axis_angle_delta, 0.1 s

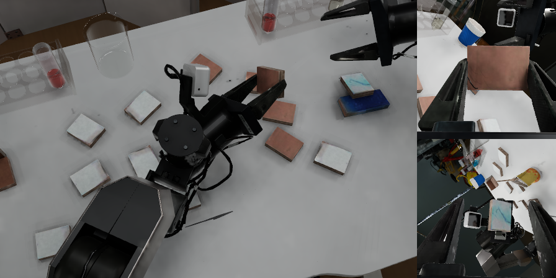R 445 -262 176, 40 79 -46, -59 -17 -79, 62. L 409 -132 157, 41 -91 11, -71 -24 66, 56. Camera 78 73 741, 42 -14 -90, -32 -95 0

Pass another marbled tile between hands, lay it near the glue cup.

right position: -0.3 -2.0 -1.2; rotation: -0.98 -0.19 0.09 5.5; gripper: 6.3
left position: -2.3 0.4 -1.4; rotation: 0.98 0.07 0.19 5.4; gripper: 1.5
